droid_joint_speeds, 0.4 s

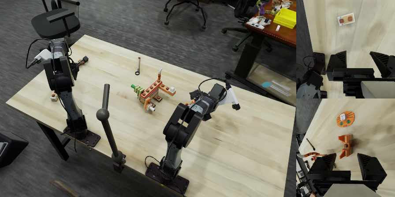R joints -10 91 62 -31 -26 32, 397 -232 96, 51 36 -78, -41 -70 -58, 77. L joints 44 94 79 -75 -5 -53, 196 461 112, -7 7 -100, 99 12 -6, 87. Camera -382 -345 1064, 56 29 -78, 47 -88 0

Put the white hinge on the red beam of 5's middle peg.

[0.00, 0.00, 0.00, 0.00, 0.00, 0.00, 0.17, 0.41, -0.04, -0.30, 0.47, -0.09, -0.01, 0.04]
